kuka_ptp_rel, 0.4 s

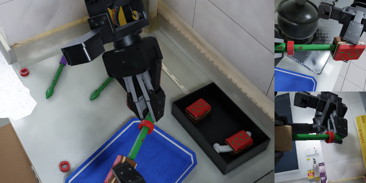R joints 25 -75 -2 -117 -142 65 30, 221 -150 288, 0 98 19, -19 18 -96, 42. L joints -100 42 -94 -128 25 18 -47, 330 -67 290, -2 -62 -79, -52 68 -52, 17. Camera 90 -409 829, 35 55 -76, 85 -53 0

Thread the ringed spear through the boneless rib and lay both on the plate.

R: PTP_REL {A1 -17.44, A2 8.68, A3 20.38, A4 7.86, A5 -6.46, A6 4.22, A7 -2.23}
R: GRIP(0.0)
L: PTP_REL {A1 0.00, A2 0.00, A3 0.00, A4 0.01, A5 0.00, A6 0.03, A7 0.09}
L: GRIP(0.0)
